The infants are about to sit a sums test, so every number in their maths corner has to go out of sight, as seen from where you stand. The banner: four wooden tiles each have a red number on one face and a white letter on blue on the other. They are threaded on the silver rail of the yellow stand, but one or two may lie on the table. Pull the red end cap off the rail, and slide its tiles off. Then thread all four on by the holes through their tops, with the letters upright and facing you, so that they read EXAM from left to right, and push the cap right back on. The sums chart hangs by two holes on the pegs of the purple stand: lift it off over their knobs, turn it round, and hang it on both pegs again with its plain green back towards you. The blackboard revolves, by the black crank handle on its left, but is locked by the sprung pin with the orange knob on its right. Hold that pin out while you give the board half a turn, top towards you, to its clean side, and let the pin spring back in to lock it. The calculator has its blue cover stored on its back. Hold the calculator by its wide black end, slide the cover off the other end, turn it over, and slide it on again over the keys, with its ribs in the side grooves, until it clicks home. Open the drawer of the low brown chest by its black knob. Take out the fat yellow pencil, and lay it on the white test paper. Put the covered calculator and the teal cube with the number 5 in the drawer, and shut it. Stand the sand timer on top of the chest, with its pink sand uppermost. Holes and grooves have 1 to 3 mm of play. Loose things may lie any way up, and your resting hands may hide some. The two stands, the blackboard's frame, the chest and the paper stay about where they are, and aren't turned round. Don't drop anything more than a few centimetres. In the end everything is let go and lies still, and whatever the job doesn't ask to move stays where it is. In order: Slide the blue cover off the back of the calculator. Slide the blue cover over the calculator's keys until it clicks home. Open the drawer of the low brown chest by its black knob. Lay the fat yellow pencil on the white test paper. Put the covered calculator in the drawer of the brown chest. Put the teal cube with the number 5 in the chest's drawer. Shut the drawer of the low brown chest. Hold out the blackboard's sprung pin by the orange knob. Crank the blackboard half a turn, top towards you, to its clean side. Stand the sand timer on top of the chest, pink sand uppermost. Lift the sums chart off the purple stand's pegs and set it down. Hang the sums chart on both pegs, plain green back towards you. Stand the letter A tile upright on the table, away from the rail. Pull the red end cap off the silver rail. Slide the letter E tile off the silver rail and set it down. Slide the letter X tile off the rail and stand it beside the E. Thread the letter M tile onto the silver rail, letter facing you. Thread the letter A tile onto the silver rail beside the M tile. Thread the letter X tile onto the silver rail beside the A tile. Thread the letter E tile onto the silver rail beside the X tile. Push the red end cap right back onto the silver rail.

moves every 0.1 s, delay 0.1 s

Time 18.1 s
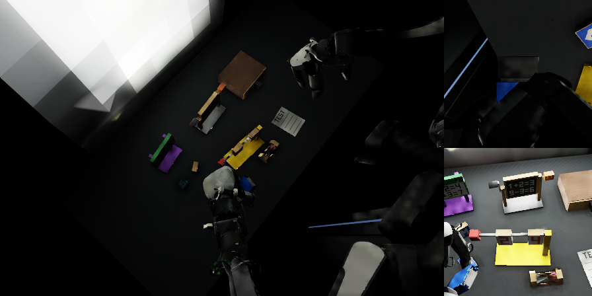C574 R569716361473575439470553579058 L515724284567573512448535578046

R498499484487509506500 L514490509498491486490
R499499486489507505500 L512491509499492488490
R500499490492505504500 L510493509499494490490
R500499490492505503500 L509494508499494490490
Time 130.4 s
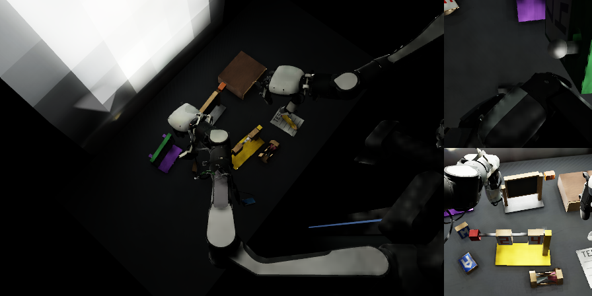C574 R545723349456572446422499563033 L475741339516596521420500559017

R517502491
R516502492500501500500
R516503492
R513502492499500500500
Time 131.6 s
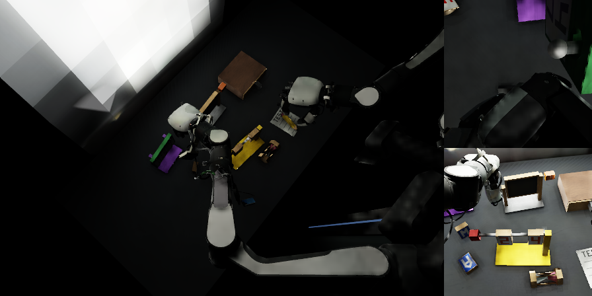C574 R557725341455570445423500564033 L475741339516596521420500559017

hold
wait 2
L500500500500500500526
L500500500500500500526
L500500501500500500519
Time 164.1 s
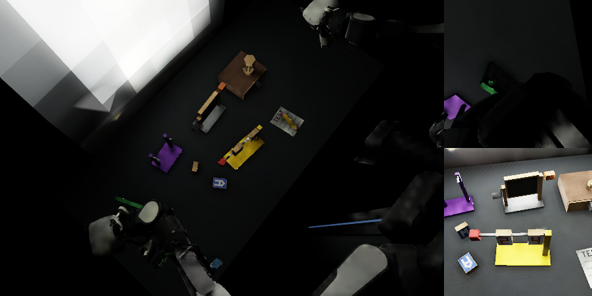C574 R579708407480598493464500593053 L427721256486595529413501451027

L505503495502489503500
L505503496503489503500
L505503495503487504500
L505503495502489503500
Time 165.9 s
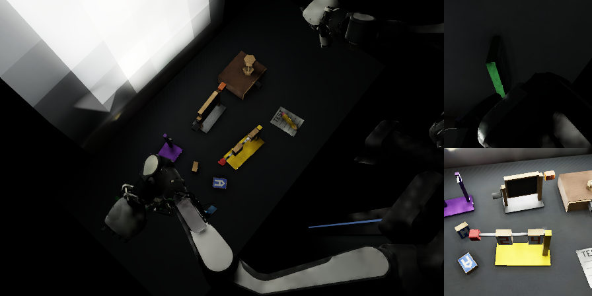C574 R579708407480598493464500593053 L428728267462591517457498410030

L501509521500490500500
L500512515500494500500
L501515511
L500516506
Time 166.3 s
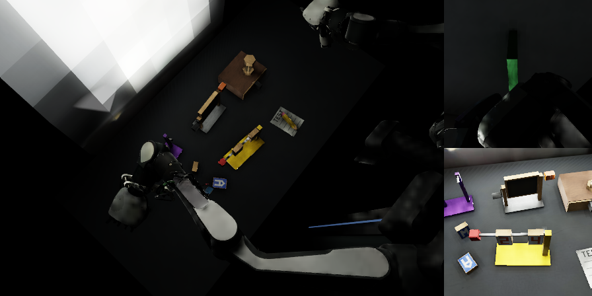C574 R579708407480598493464500593053 L428733274461591513467499406030

L499514502
L499511501
L499509501
L499508501
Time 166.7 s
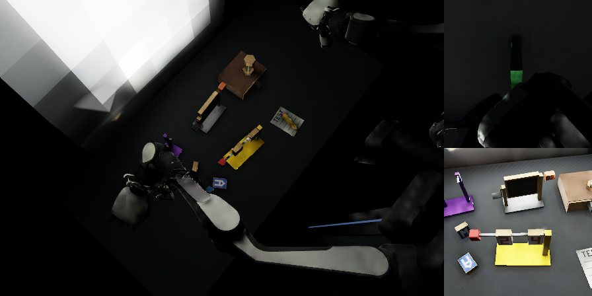C574 R579708407480598493464500593053 L427737274461591513467499406030

L499508501
L499508501
L499508501
L499505501
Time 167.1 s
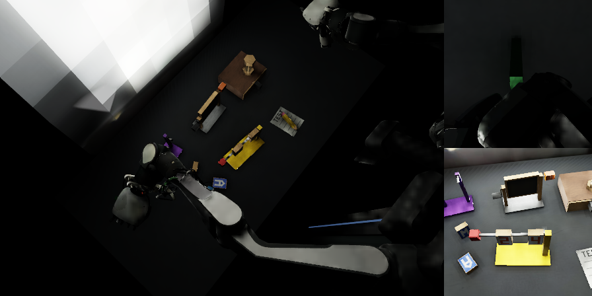C574 R579708407480598493464500593053 L427739274461591513467499406030

L500502501
hold
hold
hold
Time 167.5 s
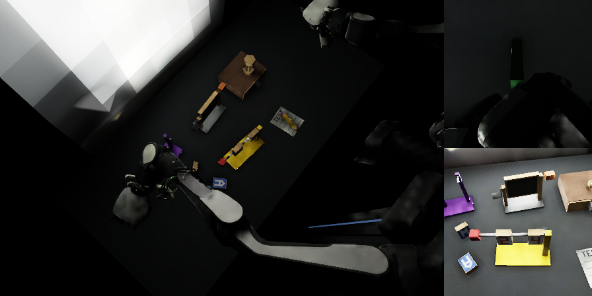C574 R579708407480598493464500593053 L427740274461591513467499406030

L500500500500500500467
L500500500500500500467
L500500500500500500482
L500500500500500500493
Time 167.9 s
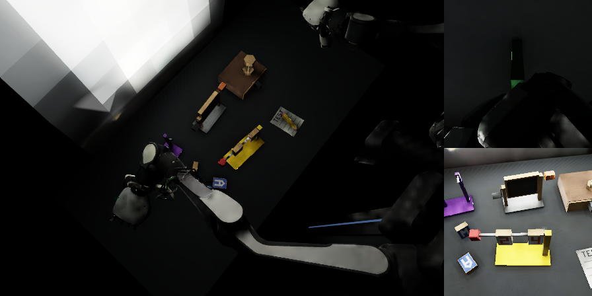C574 R579708407480598493464500593053 L427740274461591513467499406011

L500500500500500500493
L500500500500500500493
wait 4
L500486500
L500472500
L498466502502505499494
L495467500504510498494
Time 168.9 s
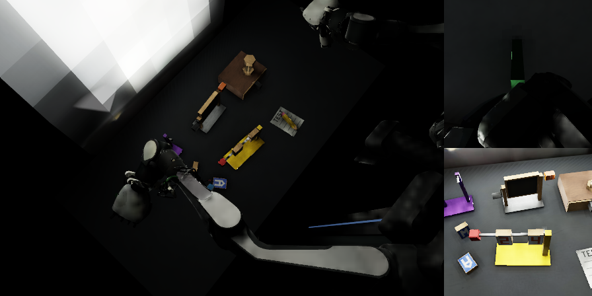C574 R579708407480598493464500593053 L428734277463592515463500407011

L500468502504515499494
L506469505503517500494
L511471507503518501494
L513474507504519502494
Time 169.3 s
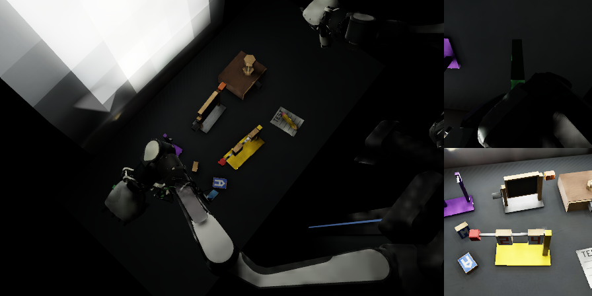C574 R579708407480598493464500593053 L430724279469592524446503416011

L514477506504519502494
L514478505504519502494
L514479505505519503494
L513480505505518503494
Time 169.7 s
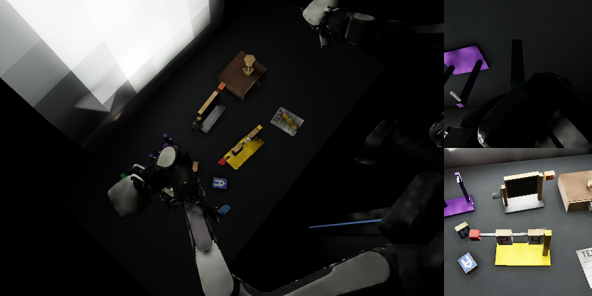C574 R579708407480598493464500593053 L436716283475590536425506434011

L514481504505518503494
L514482505505518503494
L515484505504519503494
L515485505504519504494
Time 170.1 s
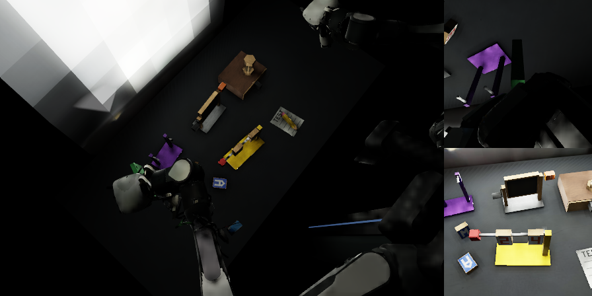C574 R579708407480598493464500593053 L442710287484587547410507457011

L515487506504518503494
L516489506504518503494
L516493508502519503494
L516498509500520503494
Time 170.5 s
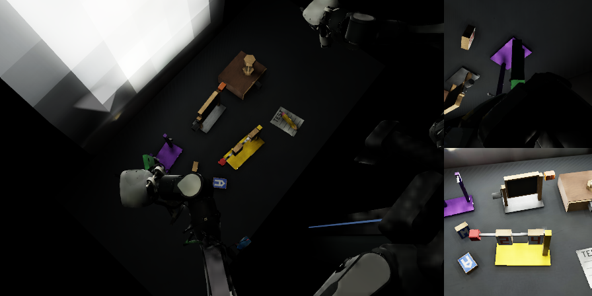C574 R579708407480598493464500593053 L449705292496584554401504486011

L515504510499519502494
L514509511497519502494
L513514512496519502494
L513517514495519502494
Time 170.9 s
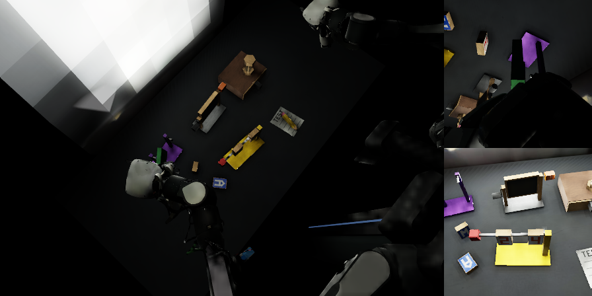C574 R579708407480598493464500593053 L455708297508585551401501513011

L511520515494519503494
L510522517495519503494
L509525518494519503494
L508525516494518503494
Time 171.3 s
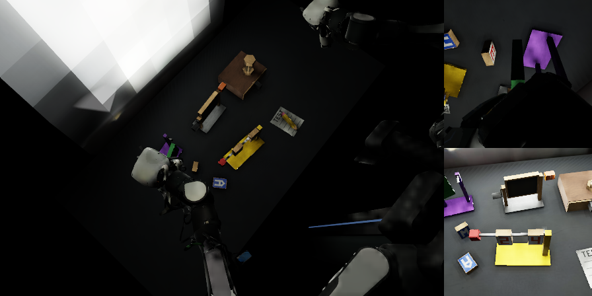C574 R579708407480598493464500593053 L459715303516589542407499538011

L505517511496512501494
L501514509497508501494
L498512510498507501494
L496512508497506502494
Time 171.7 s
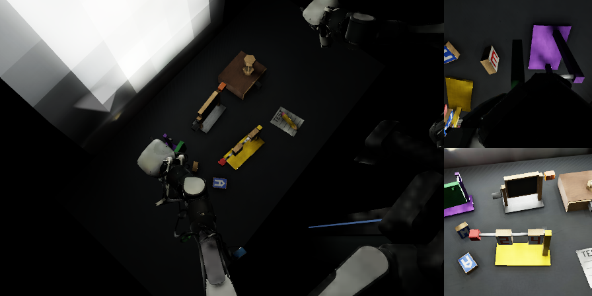C574 R579708407480598493464500593053 L461721307520591536413500550011

L498508505498504501494
L497505505
L495503505
L493503504
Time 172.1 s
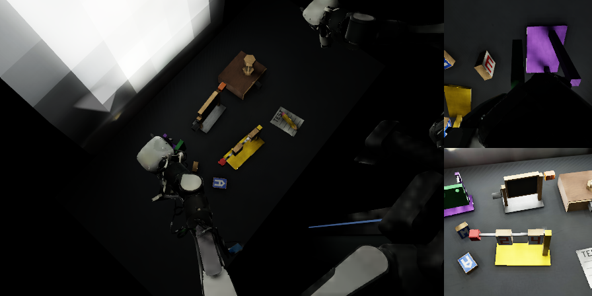C574 R579708407480598493464500593053 L460724309521592533416500554011

L493503504
L493503504
L493502504
L496501503
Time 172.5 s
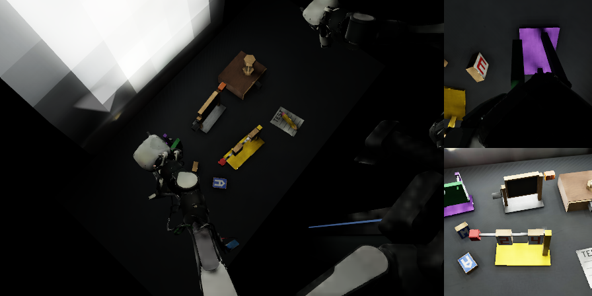C574 R579708407480598493464500593053 L456725310521592533416500554011

L498500501
hold
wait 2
L498500502
L496500505
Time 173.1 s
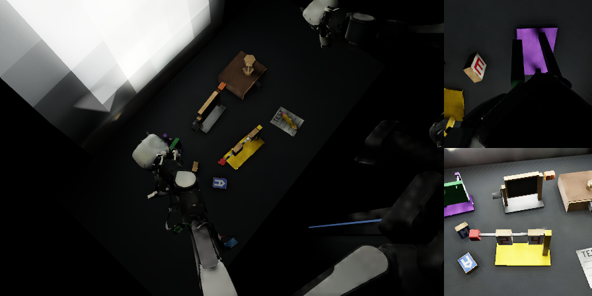C574 R579708407480598493464500593053 L456725311521592533416500554011

L494500506
L494500507
L496500505
L495499504
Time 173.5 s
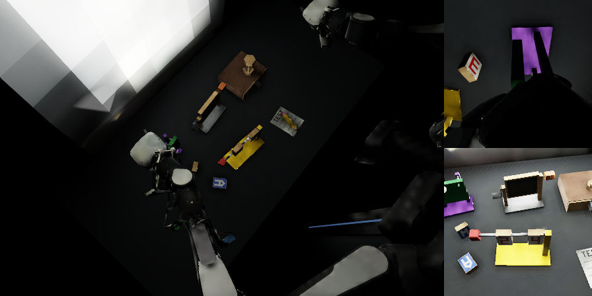C574 R579708407480598493464500593053 L454725313521592533416500554011

L494499504
L495499503
L498499502
hold
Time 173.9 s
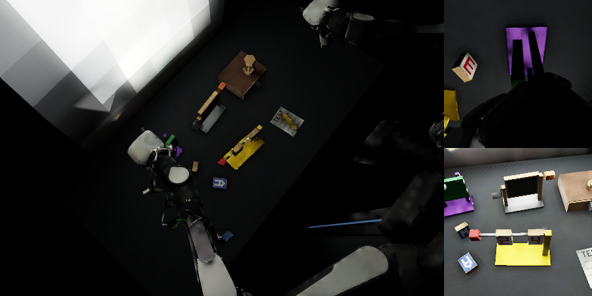C574 R579708407480598493464500593053 L453725314521592533416500554011

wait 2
L497500502
L494501504
L495501503
L496501503
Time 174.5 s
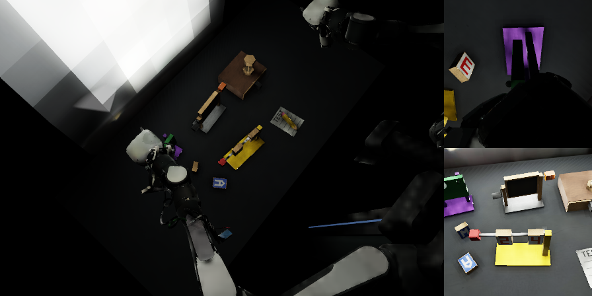C574 R579708407480598493464500593053 L451726314521592534416500554011

L496502503
L497501503
hold
hold
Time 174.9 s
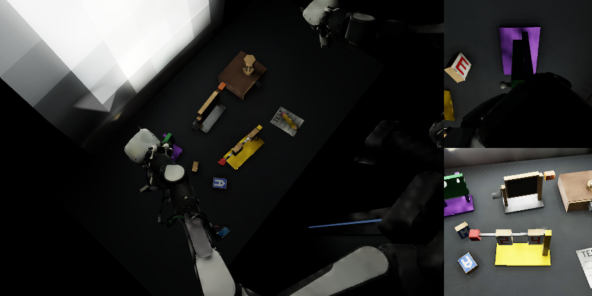C574 R579708407480598493464500593053 L450726315521592534415500553011

hold
L500500500500500500524
L500501500500500500524
L500500500500500500514
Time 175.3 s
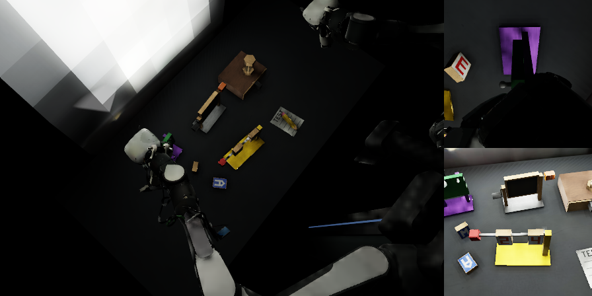C574 R579708407480598493464500593053 L450726315521592534415500553014

L500500500500500500511
L501500500500500499508
L501500500500500500506
L500500500501499500505
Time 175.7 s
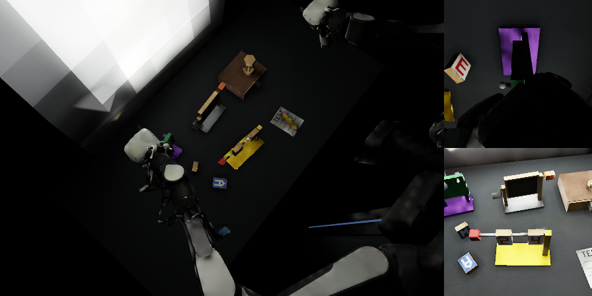C574 R579708407480598493464500593053 L450726315521592533416500554022

L500500499500500500505
hold
hold
hold
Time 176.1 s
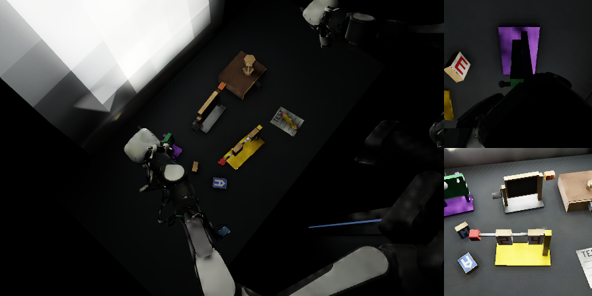C574 R579708407480598493464500593053 L450726315521592534415500553023

hold
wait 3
L499487498500500500524
L497473496500500500524
L499464495502499500519
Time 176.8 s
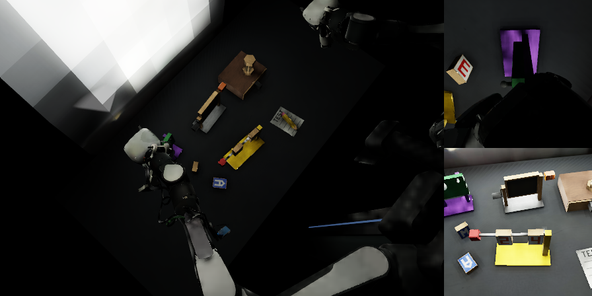C574 R579708407480598493464500593053 L450724314520593531416500555032

L502463494502499501511
L511478488498503506508
L519491484495506510506
L523503479491508514505
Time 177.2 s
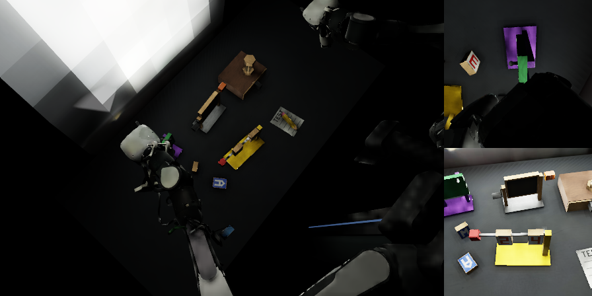C574 R579708407480598493464500593053 L452713311515595528419495558043

L523508478491509515500
L523511476490509516500
L522512474489509516500
L522513475489510516500
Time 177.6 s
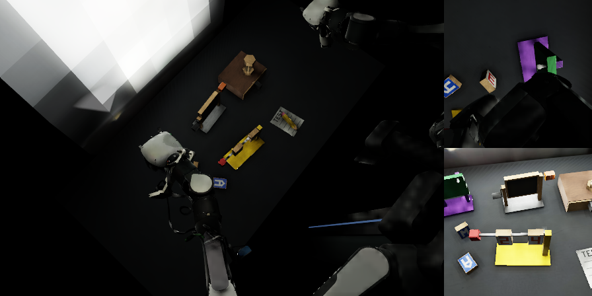C574 R579708407480598493464500593053 L461716304498598518427487567044

L522513476489511515500
L522514476489511515500
L523514476490511514500
L523514476490512514500
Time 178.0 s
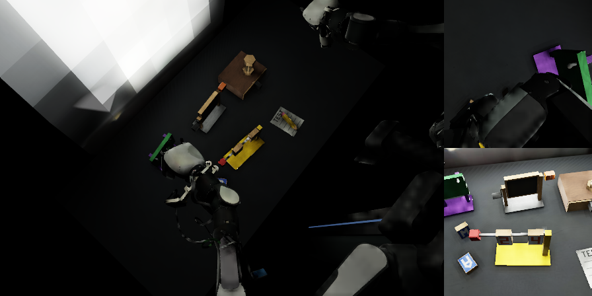C574 R579708407480598493464500593053 L469720296480598507441482579044

L523515476490513513500
L523515476491513513500
L524515476491514512500
L524516478491514511500
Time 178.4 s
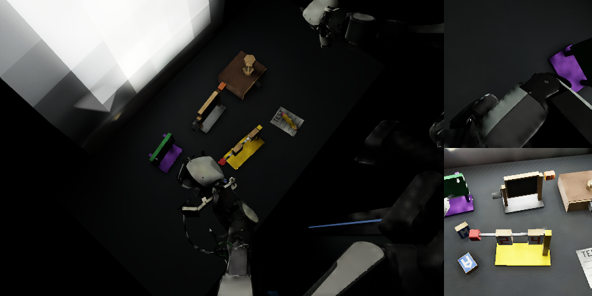C574 R579708407480598493464500593053 L478725287460592501461482590044

L526517480491514511500
L526518484492514511500
L527520487492514510500
L526523494492514509500
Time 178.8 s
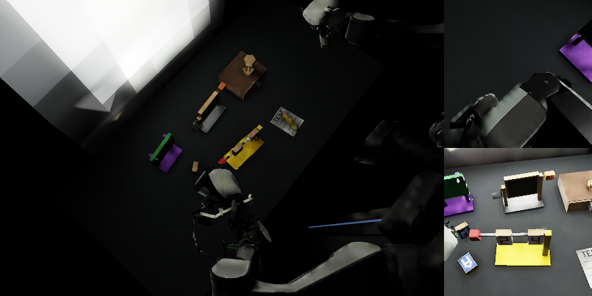C574 R579708407480598493464500593053 L486730281445583501482487598044

L526524500493513509500
L526524510494513510500
L523523515496510509500
L518518514498507505500
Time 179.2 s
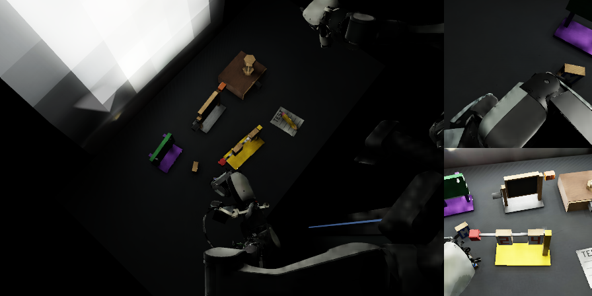C574 R579708407480598493464500593053 L493737282433574503500495600044

L514515514499505503500
L510511513498504504500
L507509512499503504500
L507509510499503502500
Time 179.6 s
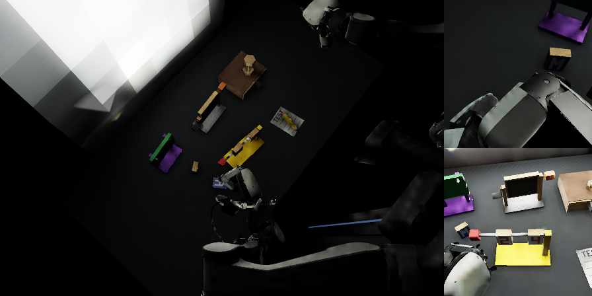C574 R579708407480598493464500593053 L497741287428569507507498600044

L506507508499502502500
L504506507499502502500
L504505507499502501500
L504505507499502502500
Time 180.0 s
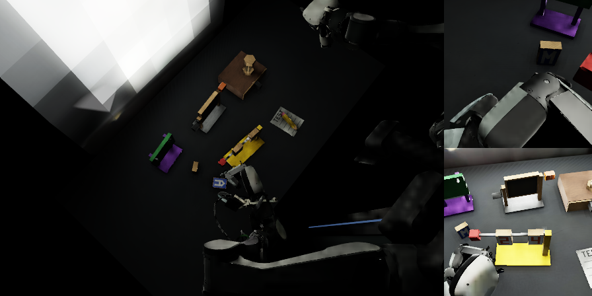C574 R579708407480598493464500593053 L499744290426566508511500599044

L504505507499501502500
L503504504
L502502502
hold
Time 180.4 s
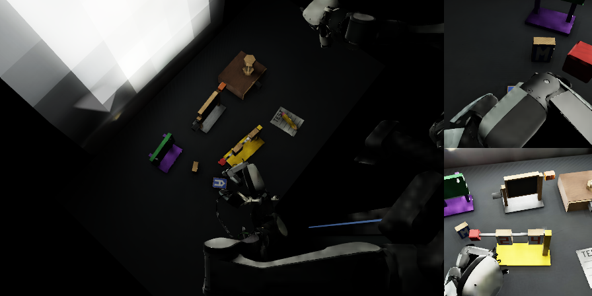C574 R579708407480598493464500593054 L500745292424565509512501599044

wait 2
L497506501500500500508
L495511501500500500508
L495512501500500501507
L497510500500500500505
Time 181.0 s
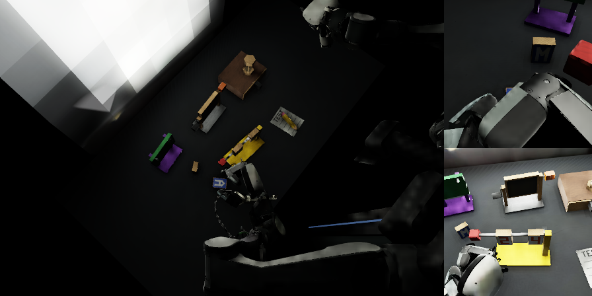C574 R579708407480598493464500593054 L499746292424564509512501599047

L499509500
L498508500
L498508500
L498509499
